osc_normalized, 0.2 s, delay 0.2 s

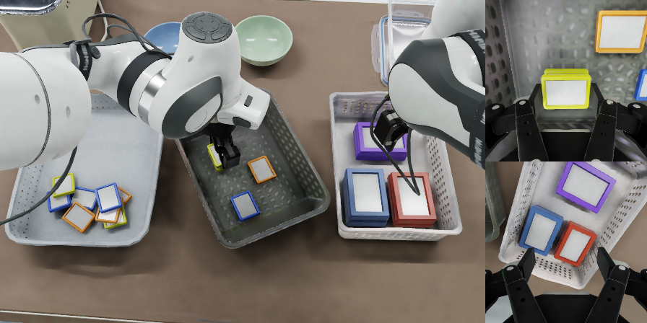R 453 -238 170, 0 -1 -100, 48 -88 0, 77. L 483 85 30, 0 -1 -100, -88 -47 0, 57. Camera 11 -2 858, 48 4 -88, 8 -100 -1

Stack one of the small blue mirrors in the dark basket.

[-0.001, -0.001, 0.003, 0.000, 0.000, 0.000, -0.76, 0.000, 0.000, 0.000, 0.000, 0.000, 0.000, -0.62]
